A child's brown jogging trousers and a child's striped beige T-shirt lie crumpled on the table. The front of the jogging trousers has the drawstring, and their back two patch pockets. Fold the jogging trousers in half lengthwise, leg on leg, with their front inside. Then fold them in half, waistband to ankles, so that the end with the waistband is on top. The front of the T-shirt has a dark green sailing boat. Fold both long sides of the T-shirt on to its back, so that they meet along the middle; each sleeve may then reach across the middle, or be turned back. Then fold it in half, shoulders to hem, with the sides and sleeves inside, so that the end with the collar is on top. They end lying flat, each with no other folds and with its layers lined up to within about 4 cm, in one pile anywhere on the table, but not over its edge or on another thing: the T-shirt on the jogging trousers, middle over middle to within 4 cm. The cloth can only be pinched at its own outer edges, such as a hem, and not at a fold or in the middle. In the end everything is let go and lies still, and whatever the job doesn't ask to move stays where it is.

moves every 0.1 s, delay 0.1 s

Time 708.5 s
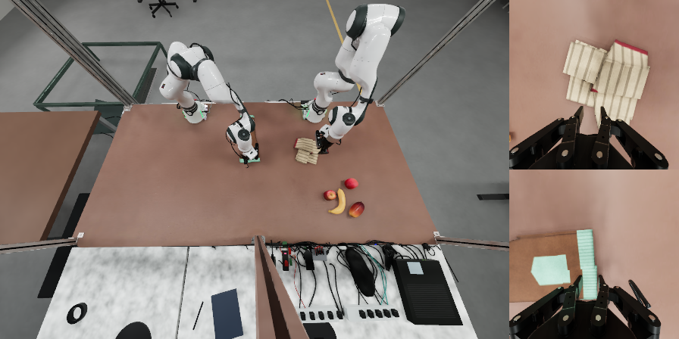C570 R482761366500600500501500400038e422623439 L621745380500600500503500600038e630594461

R500500500500500500462
R500500500500500500464
R497503501500500501483
R498502501500500501488
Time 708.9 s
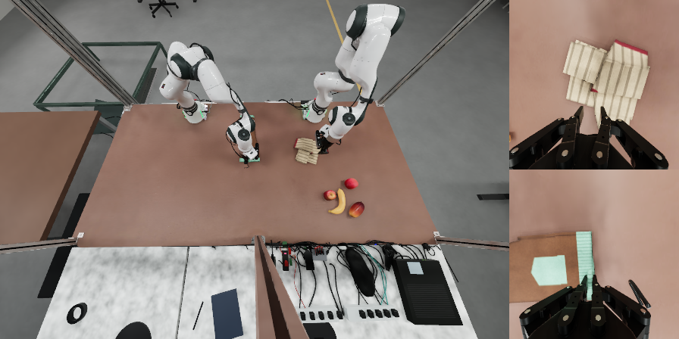C570 R483760366500600500501500400012e422623439 L621745380500600500503500600038e630594461

R498501501500499501488
R498501501500499501488
R498501501
R498501501
R498501501
R498501501
R498501500
R498501500
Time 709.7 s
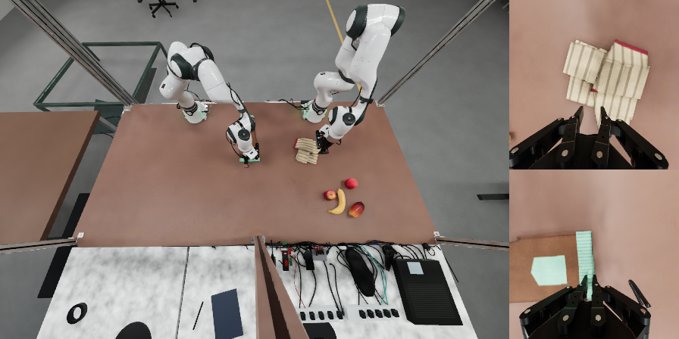C570 R483761366500600500501500400012e422623439 L621745380500600500503500600038e630594461

R498501500
R498501500
R498498499
R498496497
R498489491
R498483485
R501473476
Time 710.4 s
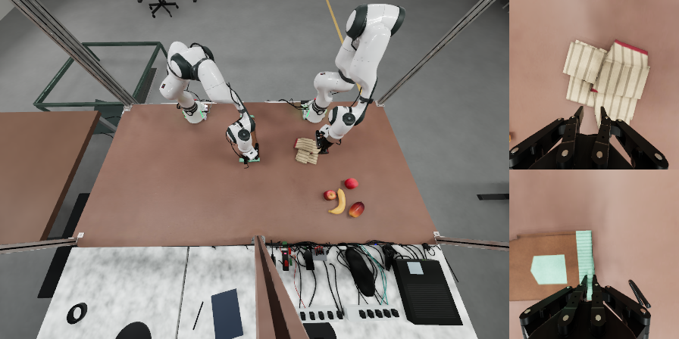C570 R482760365499600500502500400012e422623439 L621745380500600500503500600038e630594461

R504464469
R505454463
R504446460499500498490
R503439462497500498490
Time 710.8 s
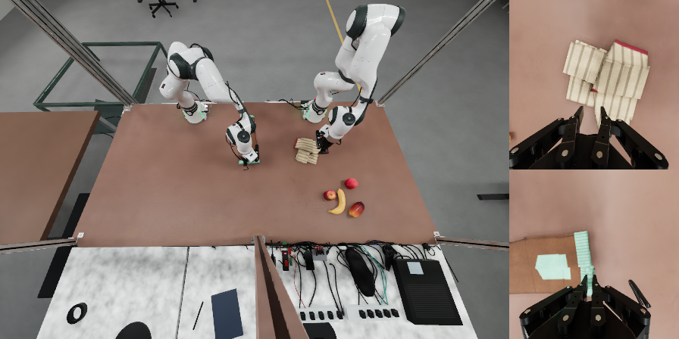C570 R482753358499600501501501400012e421623438 L621745380500600500503500600038e630594461

R502433465496500499490
R501428477495500499490
R501425486495500499490
R499425499494501499490
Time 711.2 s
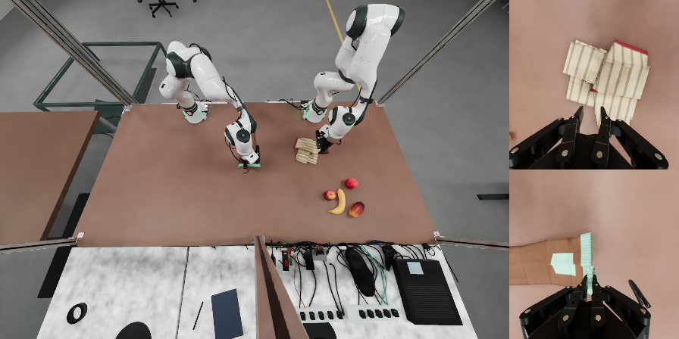C570 R483738348499600497503497400012e419621438 L621745380500600500503500600038e630594461

R498426510494502499490
R498431521493503499490
R496436529493503499490
R493445538494503499490
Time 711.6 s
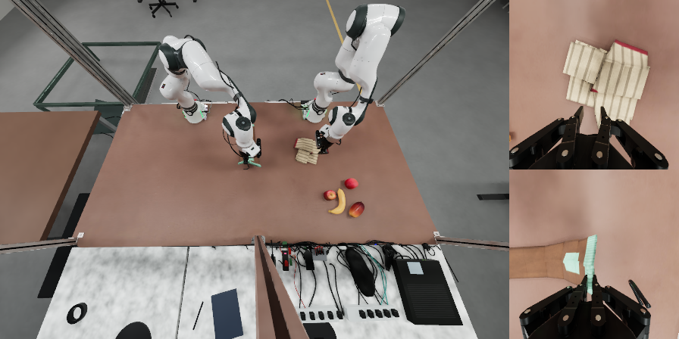C570 R485720348499600491503491400012e413614442 L621745380500600500503500600038e630594461

R491452543494502499490
R490459546495502499490
R490463548495502498490
R490467550494502497490
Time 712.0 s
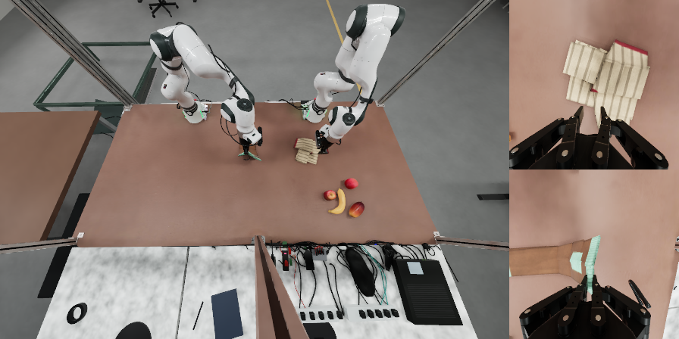C570 R485709359498599485503485401012e406607449 L621745380500600500503500600038e630594461

R490469550494502497490
R491473551494502496490
R493476552494501496490
R494479552494501495490
